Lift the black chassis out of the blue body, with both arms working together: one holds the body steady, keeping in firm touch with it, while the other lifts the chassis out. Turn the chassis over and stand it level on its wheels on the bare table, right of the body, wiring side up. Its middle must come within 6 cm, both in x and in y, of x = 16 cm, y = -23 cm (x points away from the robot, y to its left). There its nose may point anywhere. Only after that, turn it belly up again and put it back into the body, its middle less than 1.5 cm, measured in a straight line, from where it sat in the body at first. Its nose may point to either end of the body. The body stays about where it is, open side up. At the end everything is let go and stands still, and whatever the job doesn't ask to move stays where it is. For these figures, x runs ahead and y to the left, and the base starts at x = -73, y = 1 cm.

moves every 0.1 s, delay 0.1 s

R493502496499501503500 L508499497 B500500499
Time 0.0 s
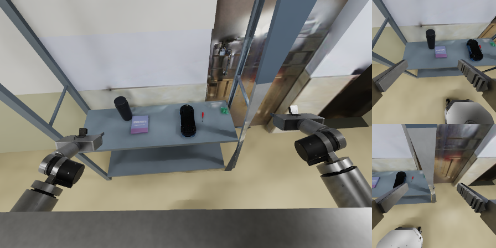C557 R608658368500563578600498501078e615629249 L393680357497565576600501503078e393632236 E500556

R486503492498503506500 L516502491497499499500
R472506485495505511500 L530501485495499499500
R461508478493507516500e492501495 L542499480494499499500
R451511472492508520500e487502490 L553498476493498498500
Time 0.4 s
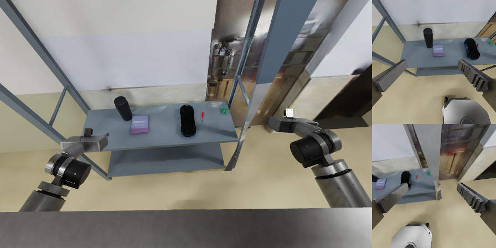C557 R596661362495568573599514493078e609630246 L405678353497568573600501503078e401632235 E500556

R444514468490508521500 L562498473492497497500e533499494
R441514467490510523500 L565497472492498497500e528498497
R441514467490510523500 L563496472492499498500
R441514467490509523500e482499481 L563495472492498498500
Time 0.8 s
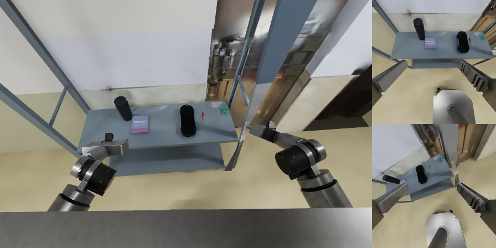C557 R571667347481574564587543476078e598630238 L431675343497575566600497507078e415631234 E500556

R441513467490509523500e489498480 L563495472492498498500e523495506
R442513466490509522500 L563495473492499498500e506499519
R442513467490510523500 L562496472492499499500
R441513467490510523500e483494476 L555495476494499499500
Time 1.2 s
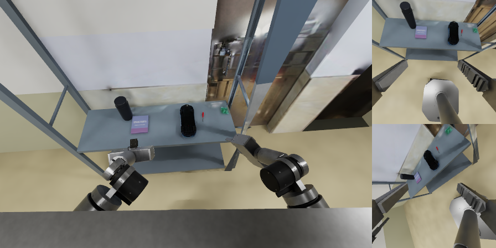C557 R546673332464574557562565456078e589628228 L459673330498583556599495511078e425629239 E500556

R441513467490509523500e490494477 L547495480494499499500e505495532
R441513467491508522500 L532498486495499499500e503495527
R442513467490510523500 L520499491
R449511472491509520500e501497488 L509500494
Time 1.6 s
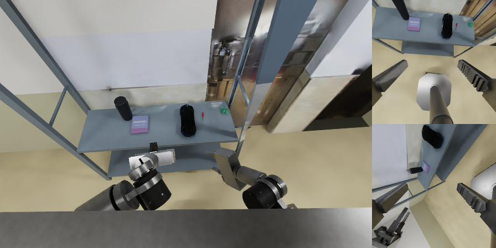C557 R520679318447566553529573438078e583626219 L475671325499586552599493513078e427627249 E500556

R457509476493507517500e502498493 L502501497
R470506483496504511500 L500502498
R482503490497503507500 L500502498
R491502496498502504500 L500502498e497500505
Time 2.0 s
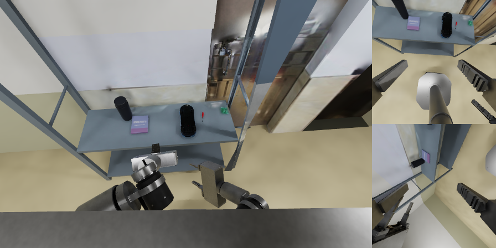C557 R506682309439560552510571430078e583624215 L476671325499586552599493512078e427627250 E500556

L500502497e497500504
L500502498
hold
hold
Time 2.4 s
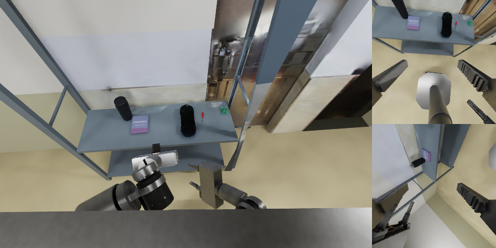C557 R505683309439559552509571430078e582625215 L476671324499586551599493512078e427628251 E500556

hold
R501507501e501507501 L500507500e499507502
R500513500e501514500 L500514500e500514501
R500517500e500518500 L500518500e500518500
R500518500e500518500 L500518500e500518501
R500518500e500518500 L500518500e500518500
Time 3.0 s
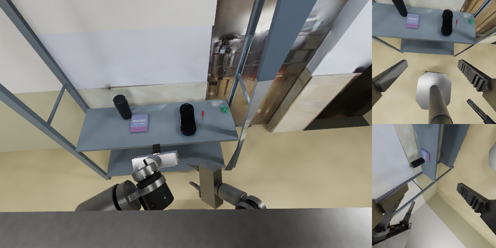C557 R505684309438559552509571430078e582626215 L476672323499586551599493513078e427628250 E500556

R501518500e500518500 L500518500e500518500
R501518500e500518500 L500518500e500518500
R500518501e500518501 L500518500e500518501
R500518501e500518501 L500518500e500518501
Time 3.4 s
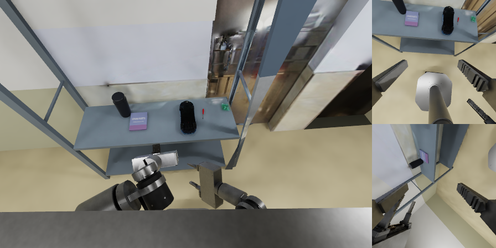C556 R503683313438559551509571430078e582625220 L474672327499586551599493514078e426628253 E500556

R500518500e500518500 L500518500e500518500
R500518500e500518500 L500518500e500518500
R500518500e500518500 L500518499e500518500
R500518500e500518500 L500518499e500518500
